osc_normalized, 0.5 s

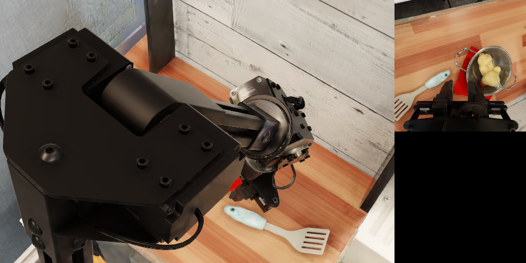R 239 20 60, 1 30 -95, 29 91 29, 22. Camera -7 -111 618, 42 31 -86, 59 -80 0

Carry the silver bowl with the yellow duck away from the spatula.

[0.022, 0.058, -0.024, 0.118, -0.142, 0.343, 0.17]
